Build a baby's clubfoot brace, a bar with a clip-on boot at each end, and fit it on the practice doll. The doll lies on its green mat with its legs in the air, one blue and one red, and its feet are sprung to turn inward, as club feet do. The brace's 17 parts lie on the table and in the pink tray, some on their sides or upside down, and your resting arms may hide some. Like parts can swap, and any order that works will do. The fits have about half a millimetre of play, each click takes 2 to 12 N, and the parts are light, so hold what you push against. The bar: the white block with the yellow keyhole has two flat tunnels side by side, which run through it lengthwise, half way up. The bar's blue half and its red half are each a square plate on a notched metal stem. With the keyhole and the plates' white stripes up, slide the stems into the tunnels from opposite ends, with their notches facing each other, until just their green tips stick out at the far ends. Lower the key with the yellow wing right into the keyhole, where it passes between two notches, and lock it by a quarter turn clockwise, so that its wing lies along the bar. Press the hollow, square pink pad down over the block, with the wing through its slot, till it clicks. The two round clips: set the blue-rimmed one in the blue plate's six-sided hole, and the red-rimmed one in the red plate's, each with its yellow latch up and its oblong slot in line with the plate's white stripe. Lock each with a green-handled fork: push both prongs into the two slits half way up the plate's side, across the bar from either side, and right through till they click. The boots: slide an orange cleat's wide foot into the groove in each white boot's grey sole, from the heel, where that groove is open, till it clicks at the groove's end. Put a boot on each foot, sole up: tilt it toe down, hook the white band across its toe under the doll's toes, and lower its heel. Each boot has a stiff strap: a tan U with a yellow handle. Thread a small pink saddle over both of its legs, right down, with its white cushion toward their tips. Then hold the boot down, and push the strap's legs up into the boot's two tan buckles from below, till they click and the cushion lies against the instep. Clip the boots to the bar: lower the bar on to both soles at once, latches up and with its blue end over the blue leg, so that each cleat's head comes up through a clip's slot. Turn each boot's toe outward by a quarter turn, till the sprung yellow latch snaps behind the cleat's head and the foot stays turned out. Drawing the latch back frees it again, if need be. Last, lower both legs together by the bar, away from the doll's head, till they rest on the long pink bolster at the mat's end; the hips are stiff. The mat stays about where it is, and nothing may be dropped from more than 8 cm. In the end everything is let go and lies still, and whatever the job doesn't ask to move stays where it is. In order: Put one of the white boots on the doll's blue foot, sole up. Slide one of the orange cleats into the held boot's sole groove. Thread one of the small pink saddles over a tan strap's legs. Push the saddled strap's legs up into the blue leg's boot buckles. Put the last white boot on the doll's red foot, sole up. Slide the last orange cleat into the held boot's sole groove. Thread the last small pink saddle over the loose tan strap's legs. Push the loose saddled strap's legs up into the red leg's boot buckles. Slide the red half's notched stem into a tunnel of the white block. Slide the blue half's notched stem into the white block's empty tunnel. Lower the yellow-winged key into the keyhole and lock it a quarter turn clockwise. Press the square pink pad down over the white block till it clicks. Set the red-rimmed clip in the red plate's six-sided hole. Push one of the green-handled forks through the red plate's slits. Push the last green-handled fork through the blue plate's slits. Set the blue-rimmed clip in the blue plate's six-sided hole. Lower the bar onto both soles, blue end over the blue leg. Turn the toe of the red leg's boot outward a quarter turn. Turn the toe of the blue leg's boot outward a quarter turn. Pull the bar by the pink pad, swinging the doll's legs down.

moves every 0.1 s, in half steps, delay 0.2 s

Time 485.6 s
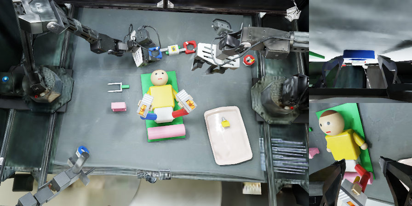C574 R540683332467594503594533492048 L507724372584550518478500598070

R510496459511460498500 L496510477502508501500
R511498461511458498500 L498508478504508501500
R510498463511458498500 L498510478501508503500
R510498463511460498500 L497510480502506501500
